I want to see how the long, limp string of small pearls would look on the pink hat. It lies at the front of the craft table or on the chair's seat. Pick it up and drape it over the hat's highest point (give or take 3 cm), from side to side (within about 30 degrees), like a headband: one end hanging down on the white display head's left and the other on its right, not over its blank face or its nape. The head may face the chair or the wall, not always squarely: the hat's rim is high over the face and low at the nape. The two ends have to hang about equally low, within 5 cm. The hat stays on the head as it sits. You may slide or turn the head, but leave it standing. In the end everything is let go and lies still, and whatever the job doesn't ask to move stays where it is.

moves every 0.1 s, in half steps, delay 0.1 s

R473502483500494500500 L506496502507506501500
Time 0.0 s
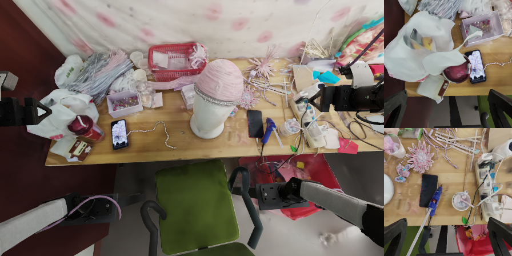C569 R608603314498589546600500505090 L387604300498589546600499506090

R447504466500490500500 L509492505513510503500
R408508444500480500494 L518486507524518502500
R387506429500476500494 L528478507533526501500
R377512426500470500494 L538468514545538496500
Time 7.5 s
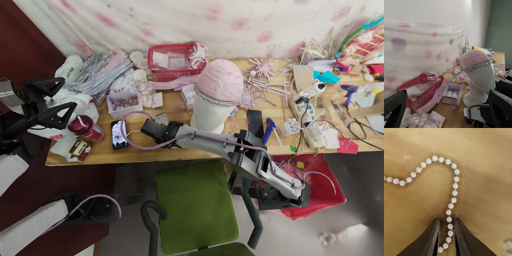C569 R473677310481590539589499545015 L420590309581487557557497418090

R504504498500500497495
R504504498500500497495
R506504499500500497495
R506504499500500497495
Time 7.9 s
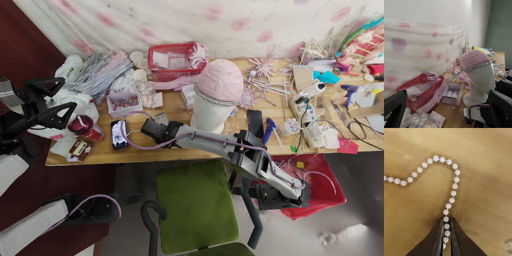C569 R473677310481590539589499546006 L420590309581487557557497418090

R506504499
R506504499
R506504499
R506504499500500497507
R505482497
R504460495
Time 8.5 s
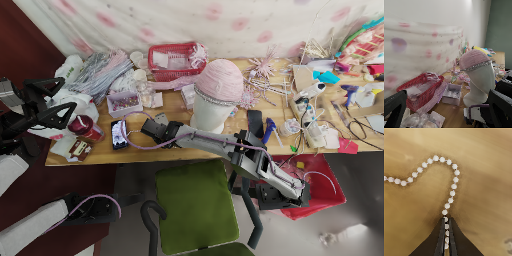C569 R473677310481590539589499546004 L420590309581487557557497418090

R502420494505496504500
R492382494511490512500
R486338498519486524500
R482342503519488527500
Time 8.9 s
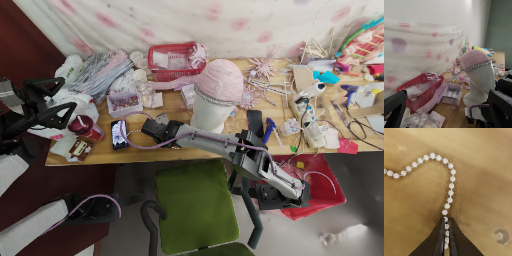C569 R476675308484592537588496548004 L420590309581487557557497418090

R476320506524486533500
R475316511529484537500
R482358509524488528500
R483342512526488532500
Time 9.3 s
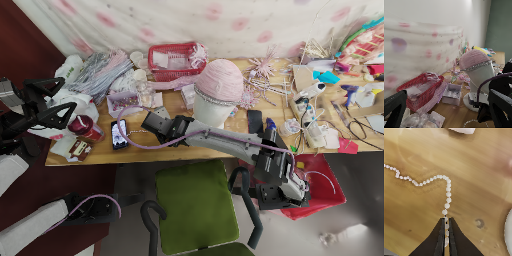C569 R476657309474587542585499553004 L420590309581487557557497418090

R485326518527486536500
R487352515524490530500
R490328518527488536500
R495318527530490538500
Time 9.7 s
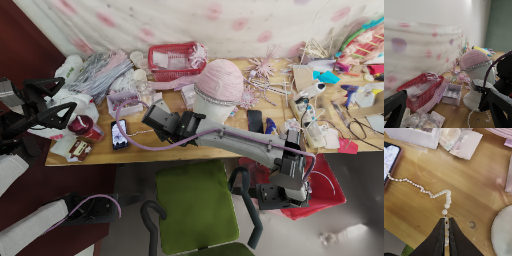C569 R476642309465581547581501559002 L420590309581487557557497418090

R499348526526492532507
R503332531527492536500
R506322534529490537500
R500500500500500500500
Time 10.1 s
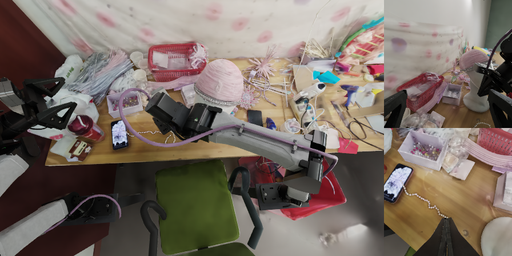C569 R477627313456573552578502563000 L420590309581487557557497418090

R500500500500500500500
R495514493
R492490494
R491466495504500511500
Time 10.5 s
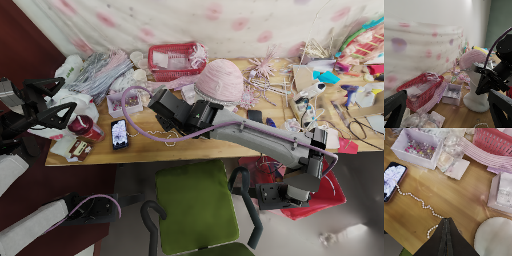C569 R479630315459575552578499562000 L420590309581487557557497418090

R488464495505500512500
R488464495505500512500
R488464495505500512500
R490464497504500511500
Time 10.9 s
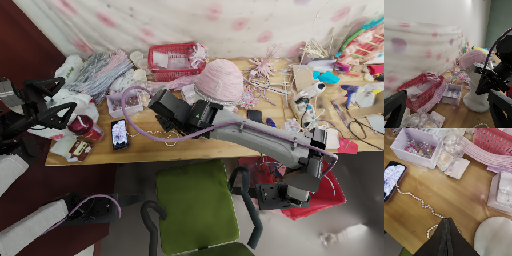C569 R479630315459575552578499563000 L420590309581487557557497418090

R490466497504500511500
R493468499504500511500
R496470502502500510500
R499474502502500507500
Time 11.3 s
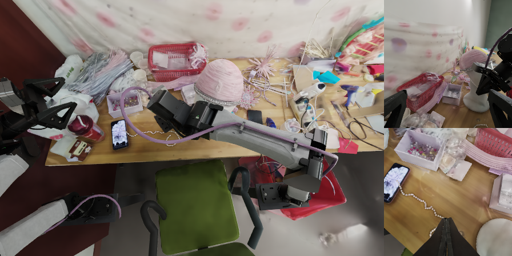C569 R478628315457574552578500563000 L420590309581487557557497418090

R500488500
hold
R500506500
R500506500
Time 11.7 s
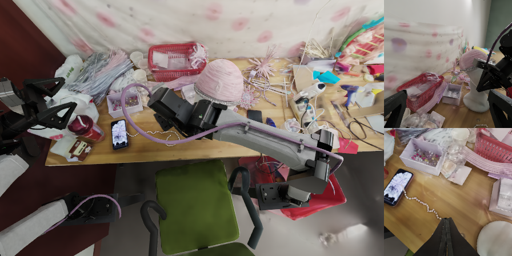C569 R477625315455572553578502563000 L420590309581487557557497418090

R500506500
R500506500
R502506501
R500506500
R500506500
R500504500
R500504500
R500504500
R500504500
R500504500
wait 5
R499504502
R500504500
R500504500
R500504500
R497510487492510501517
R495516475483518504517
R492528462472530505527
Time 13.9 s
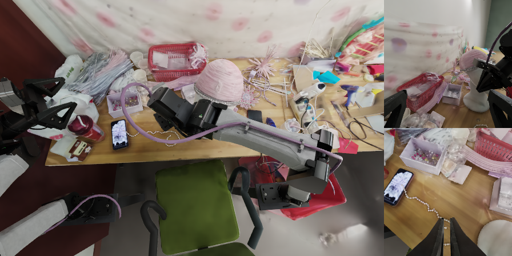C569 R477625314456573552579504562011 L420590309581487557557497418090

R493540450464538506517
R497552448458546507526
R505560450455550507517
R510566454454552506509
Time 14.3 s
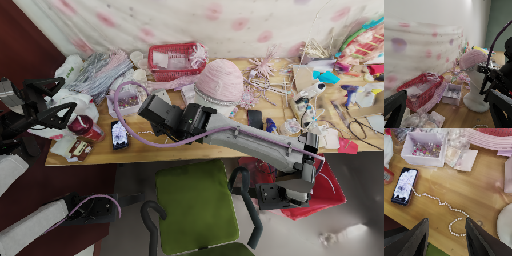C569 R474629308460579547587516546045 L420590309581487557557497418090

R507566457452554504500
R505564457452554504500
R505566457452554504500
R509568455453552503500
